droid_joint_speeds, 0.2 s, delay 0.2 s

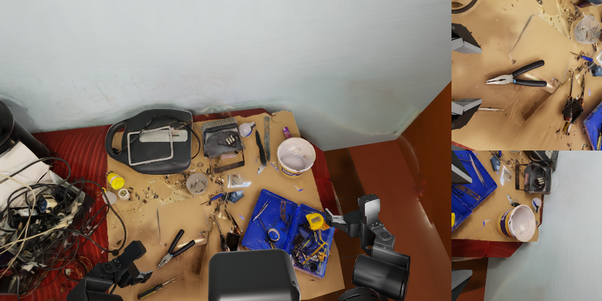R joints 23 -9 -26 -152 11 71 50, 355 -331 254, 79 22 -58, 26 -97 -1, 107. L joints 49 29 21 -139 -19 39 -65, 217 317 113, 28 -39 -88, -80 -60 1, 64. Camera 43 43 1292, 45 -2 -89, -4 -100 0

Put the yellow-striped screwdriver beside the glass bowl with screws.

[0.00, 0.00, 0.00, 0.00, 0.00, 0.00, 0.00, 0.00, 0.19, 0.03, -0.05, 0.02, -0.11, -0.15, 0.10, 0.47]
